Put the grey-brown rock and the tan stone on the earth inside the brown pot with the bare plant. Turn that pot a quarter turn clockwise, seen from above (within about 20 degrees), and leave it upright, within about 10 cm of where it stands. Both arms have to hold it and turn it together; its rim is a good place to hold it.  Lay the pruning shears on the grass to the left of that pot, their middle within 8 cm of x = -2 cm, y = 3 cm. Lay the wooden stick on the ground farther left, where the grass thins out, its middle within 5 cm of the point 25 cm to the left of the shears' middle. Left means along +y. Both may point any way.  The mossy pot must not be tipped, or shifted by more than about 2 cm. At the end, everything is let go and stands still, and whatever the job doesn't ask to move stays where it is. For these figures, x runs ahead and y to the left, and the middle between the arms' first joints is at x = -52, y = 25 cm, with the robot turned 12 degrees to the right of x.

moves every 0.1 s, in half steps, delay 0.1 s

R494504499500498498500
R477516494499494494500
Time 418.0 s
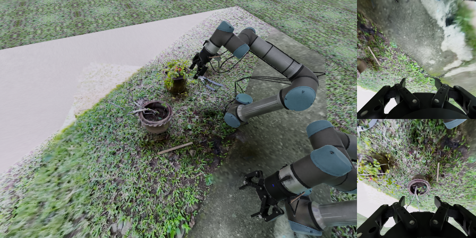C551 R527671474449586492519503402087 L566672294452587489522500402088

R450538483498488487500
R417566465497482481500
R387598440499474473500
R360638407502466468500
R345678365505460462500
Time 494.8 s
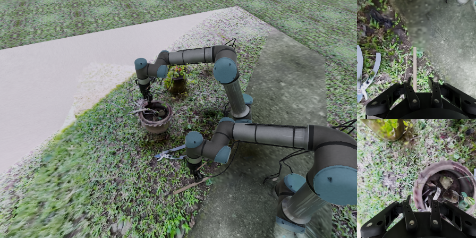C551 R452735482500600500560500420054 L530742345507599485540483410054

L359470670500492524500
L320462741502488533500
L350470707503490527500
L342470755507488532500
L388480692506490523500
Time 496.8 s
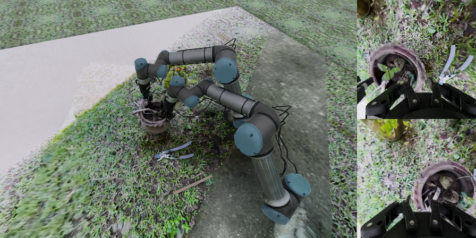C551 R452734482500600500560500420054 L484735443471596496557514419054

hold
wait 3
R500508500 L498510498
R500518500 L496516497
R500524500 L494524497
R500528500 L493528495
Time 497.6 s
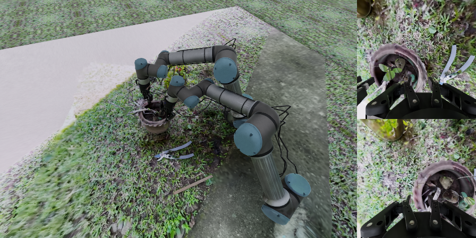C551 R452735482500600500560500420054 L484735443471596496557514419054

R500530500 L493530495
R500528500 L493528493
R500528500 L493526495
R500526498 L495524495
R500524498 L495522495
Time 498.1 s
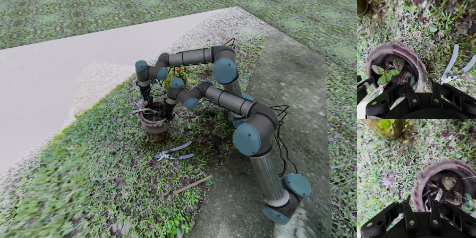C551 R452739482500600500560500420054 L483739443471596496557514419054

R500522498 L495520495
R500518498 L495518495
R500518500 L495518495
R500516500 L497516495
R500514500 L497514495
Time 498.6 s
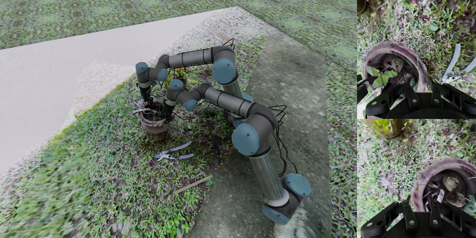C551 R452742482500600500560500420054 L482742443471596496557514419054

R500514500 L497514495
R500512498 L497512495
R500512498 L497512495
R500512498 L497512495
R500512498 L499512496
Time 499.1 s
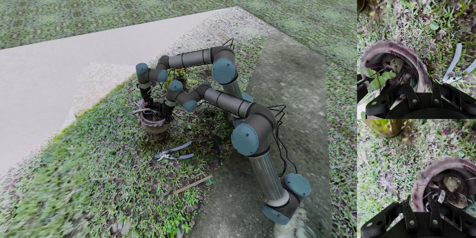C551 R452743482500600500560500420054 L482743443471596496557514419054

R500512500 L499512496
R500512500 L499510496
R500512500 L497510495
R500512500 L497510495
R500512498 L497510495
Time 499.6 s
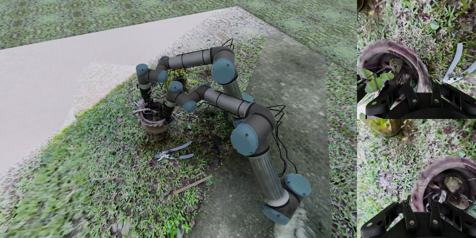C551 R452744482500600500560500420054 L481744443471596496557514419054

R500510498 L499510496
R500508498 L499508496
R500506498 L499506496
R500504500 L499504496
L499504496
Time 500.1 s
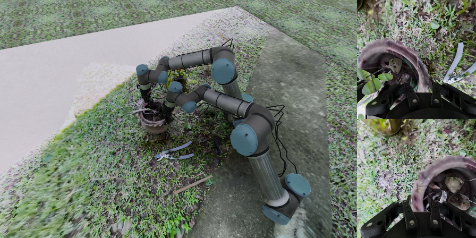C551 R452745482500600500560500420054 L481745443471596496557514419054

L500504498
hold
hold
hold
hold
